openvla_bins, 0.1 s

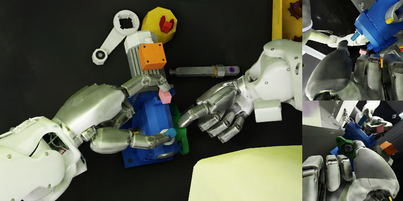R 55 56 884, -71 56 -43, 22 -40 -89, 48, tips -52 -69 200, -49 -129 201, -22 -77 100, -1 -79 92, 17 -86 81. L 13 24 766, 86 18 47, 3 -95 30, 71, tips -56 59 199, -55 142 200, -20 76 100, 0 78 94, 19 84 83. Camera 900, 24 -29 -93

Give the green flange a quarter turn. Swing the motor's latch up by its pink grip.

128 128 128 139 127 133 0 128 128 128 128 128 128 128 128 128 128 128 128 128 128 128 129 133 127 128 128 128 198 128 128 128 128 128 128 128 128 128 128 128 128 128 128 128
